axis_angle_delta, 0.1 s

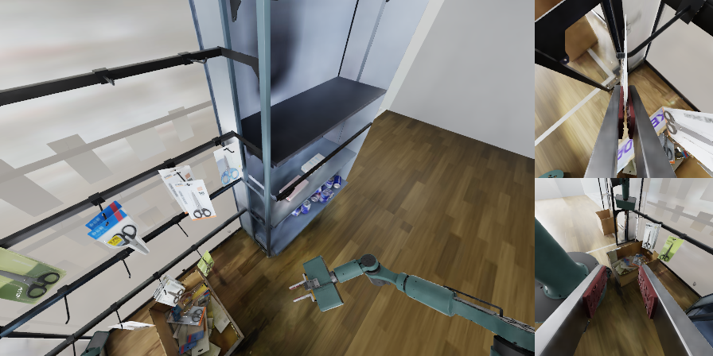R 444 -98 621, -23 85 -48, 96 26 0, 30. L 250 662 433, -11 55 -83, 99 3 -11, 2. Base. Camera 303 0 1383, 68 0 -73, 0 -100 0

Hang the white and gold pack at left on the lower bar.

right position: 0.0 0.0 0.0; rotation: 0.08 0.89 0.46 0.1; gripper: 3.0
left position: 0.2 0.2 -0.2; gripper: 0.0
base: 0.0 0.0 0.0
